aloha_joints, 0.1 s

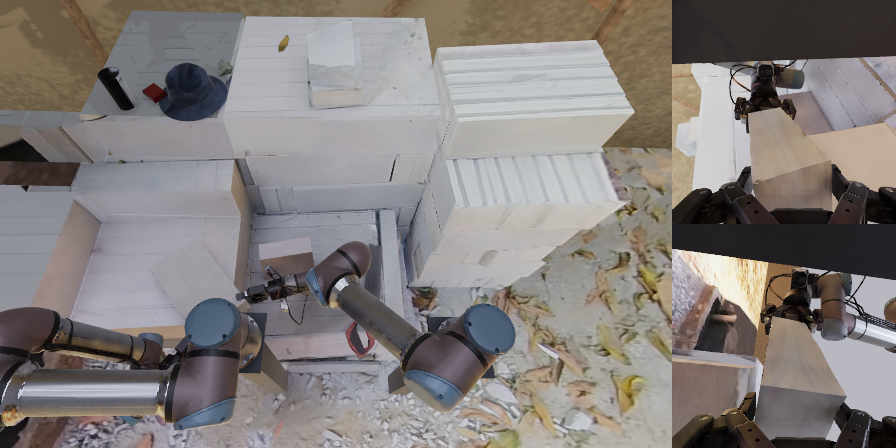R joints 132 25 44 -259 -23 94, 199 383 251, -33 94 6, -7 -9 99, 79. L joints 182 -11 121 -131 -146 80, 81 492 247, 85 -49 -19, -11 20 -97, 81. Camera -199 48 1537, 49 -1 -87, 2 -100 2
[3.175, -0.192, 2.111, -2.278, -2.544, 1.398, 0.92, 2.311, 0.432, 0.767, -4.521, -0.405, 1.649, 0.91]

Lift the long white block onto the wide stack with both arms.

[3.174, -0.174, 2.100, -2.287, -2.544, 1.396, 0.43, 2.309, 0.451, 0.741, -4.508, -0.406, 1.653, 0.38]
